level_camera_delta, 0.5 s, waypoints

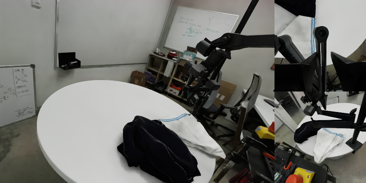R 331 160 625, -13 96 24, -52 -27 81, 32. Camera 403, 11 38 92, 96 -28 0

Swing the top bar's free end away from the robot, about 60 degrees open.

R486500528509518513499
